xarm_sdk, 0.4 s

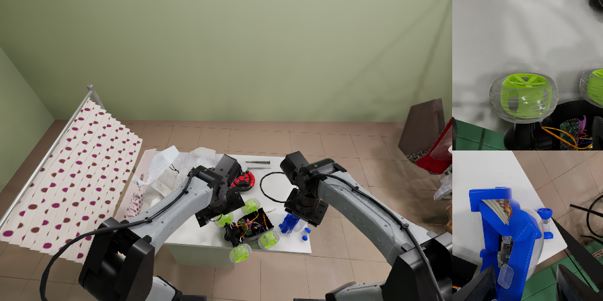R 235 -158 119, 8 -13 -99, -55 -83 7, 46. L 256 91 99, 19 -7 -98, 42 -89 15, 97. Camera -84 54 788, 65 3 -76, 3 -100 -1
right.set_servo_cartesian([234.9, -157.9, 119.0, 176.2, -8.0, -32.8])
right.set_gripper_position(394)
left.set_servo_cartesian([256.0, 90.8, 98.5, 171.2, -8.2, 26.5])
left.set_gripper_position(843)

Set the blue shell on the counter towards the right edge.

right.set_servo_cartesian([245.1, -153.3, 123.7, 179.4, -9.7, -33.8])
right.set_gripper_position(396)
left.set_servo_cartesian([256.0, 90.7, 98.5, 171.2, -8.2, 26.6])
left.set_gripper_position(850)
